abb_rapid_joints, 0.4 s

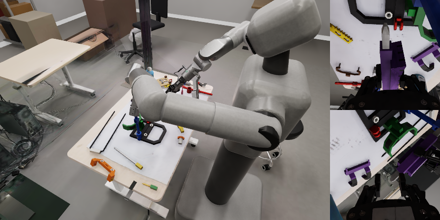R joints 95 62 -111 -125 -26 7 37, 424 -99 213, 53 43 -73, 19 78 59, 28. L joints -99 13 114 -66 119 -41 51, 492 -2 189, -2 -32 -95, 99 11 -6, 24. Camera 95 614 844, 32 -65 -69, -90 -44 0
T_ROB_R: MoveAbsJ [94.7,62.2,-110.5,-125.1,-26.4,6.8,37.5], vmax, fine, tool0;
T_ROB_R: g_MoveTo 28.5;
T_ROB_L: MoveAbsJ [-99.4,13.1,113.9,-66.0,119.3,-41.1,51.0], vmax, fine, tool0;
T_ROB_L: g_MoveTo 24.0;

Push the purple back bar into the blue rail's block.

T_ROB_R: MoveAbsJ [84.3,53.2,-111.2,-126.7,-36.7,28.1,36.4], vmax, fine, tool0;
T_ROB_R: g_MoveTo 29.4;
T_ROB_L: MoveAbsJ [-97.3,7.3,118.1,-56.4,124.5,-34.8,54.5], vmax, fine, tool0;
T_ROB_L: g_MoveTo 0.0;
